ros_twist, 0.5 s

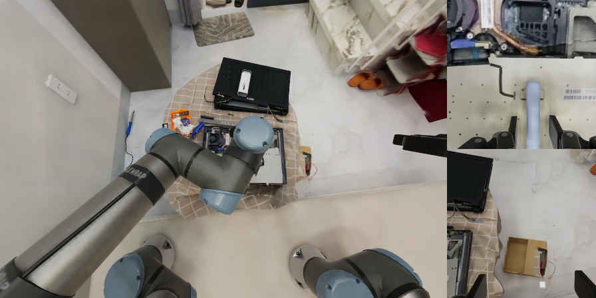R 373 -367 315, 51 0 -86, 1 -100 1, 87. L 353 -20 46, 0 0 -100, 7 -100 0, 36. Camera 229 24 628, 31 4 -95, 6 -100 -3

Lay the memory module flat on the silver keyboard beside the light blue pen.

right_twist: {linear: {x: 0.000, y: 0.000, z: 0.000}, angular: {x: 0.00, y: 0.00, z: 0.00}}
right_gripper: {position: 0.088}
left_twist: {linear: {x: 0.000, y: 0.000, z: 0.029}, angular: {x: 0.00, y: 0.00, z: 0.00}}
left_gripper: {position: 0.036}
